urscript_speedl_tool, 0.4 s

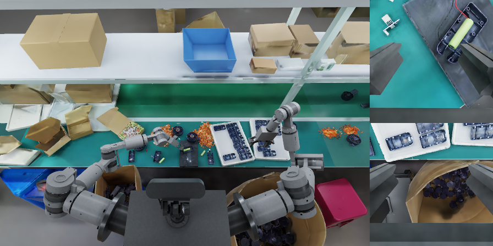R 438 1143 570, -2 100 2, 100 2 -1, 74. L -61 1378 682, 32 93 16, 81 -19 -56, 65. Camera 1439, -1 84 54, 100 1 0

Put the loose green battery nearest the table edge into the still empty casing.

speedl(in_tool([0.000, 0.000, 0.000, 0.00, 0.00, 0.00]), a=5) # right
rq_move(0) # right
speedl(in_tool([-0.095, -0.043, -0.011, 0.09, -0.22, -1.04]), a=5) # left
rq_move(25) # left
